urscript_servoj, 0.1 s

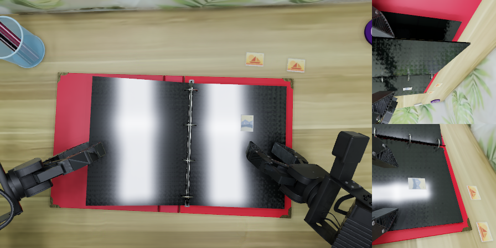R joints 31 -41 3 -131 -86 38 -30, 294 -152 43, 47 43 -77, -2 -86 -50, 67. L joints 28 38 20 -114 92 66 -7, 297 202 94, 41 -76 -50, -2 -56 83, 85. Camera 308 -8 720, 6 4 -100, 0 -100 -4
servoj([0.5397, -0.7188, 0.0594, -2.2877, -1.5095, 0.6653, -0.5313]) # right
rq_move(96) # right
servoj([0.4850, 0.6693, 0.3417, -1.9901, 1.5995, 1.1481, -0.1147]) # left
rq_move(54) # left

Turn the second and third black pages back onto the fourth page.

servoj([0.5406, -0.7177, 0.0684, -2.2786, -1.5149, 0.6722, -0.5401]) # right
rq_move(98) # right
servoj([0.4829, 0.6745, 0.3470, -1.9872, 1.5977, 1.1482, -0.1110]) # left
rq_move(55) # left
